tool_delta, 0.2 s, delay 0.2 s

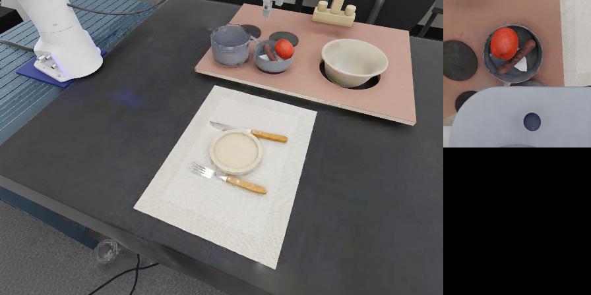R 129 291 661, 0 100 0, -54 0 -84, 61. Camera 499, -1 81 59, 100 1 0

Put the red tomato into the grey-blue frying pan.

done
